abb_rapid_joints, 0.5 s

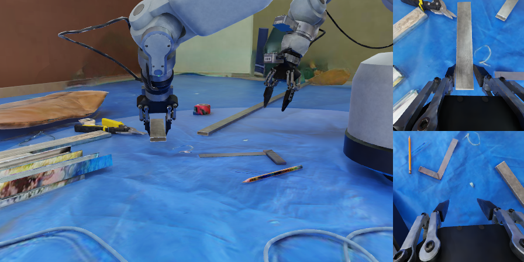R joints -16 49 -78 109 67 -34 30, 252 -20 101, 19 33 -93, 87 -50 0, 70. L joints 55 -54 -11 -68 3 15 50, 467 259 61, 32 -46 -82, -82 -57 1, 38. Camera -7 979 266, 44 -87 -23, -89 -45 0
T_ROB_R: MoveAbsJ [-16.4,48.9,-78.3,109.4,67.2,-34.3,30.0], vmax, fine, tool0;
T_ROB_R: g_MoveTo 69.9;
T_ROB_L: MoveAbsJ [54.8,-54.3,-10.7,-67.5,3.4,14.6,50.0], vmax, fine, tool0;
T_ROB_L: g_MoveTo 38.0;

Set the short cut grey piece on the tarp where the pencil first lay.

T_ROB_R: g_MoveTo 69.6;
T_ROB_L: MoveAbsJ [50.2,-58.6,-6.0,-69.4,6.9,18.0,51.0], vmax, fine, tool0;
T_ROB_L: g_MoveTo 0.0;
